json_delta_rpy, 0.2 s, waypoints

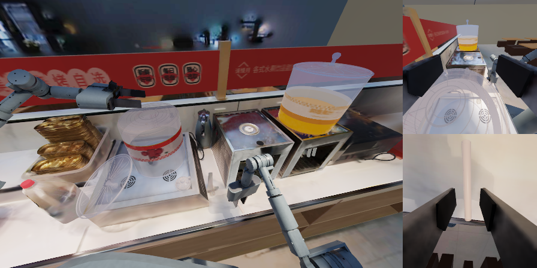R 444 -129 25, 0 0 -100, 47 -88 0, 38. L 541 327 536, 31 -93 -17, -95 -32 -1, 88. Base. Head 9 38. Camera 70 9 756, 78 12 -61, 15 -99 -1

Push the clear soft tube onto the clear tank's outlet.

{"right": {"position": {"x": -0.1, "y": 0.1, "z": -2.5}, "grip": 0.40}, "left": {"position": {"x": 0.0, "y": 0.0, "z": -0.1}}}
